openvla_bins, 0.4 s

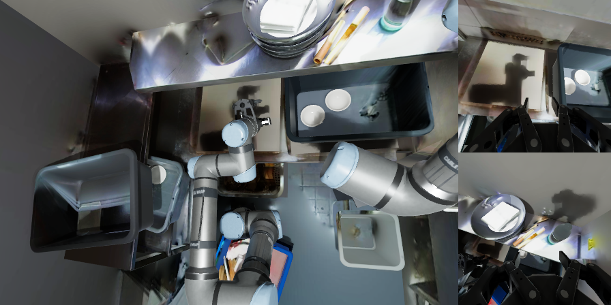R 372 -362 486, 12 -27 96, 92 -32 -21, 88. L 120 -127 964, 34 -24 91, 91 -14 -38, 56. Camera 1206, -29 -21 -93

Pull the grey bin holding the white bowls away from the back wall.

128 128 128 128 128 128 255 177 117 134 129 135 135 131
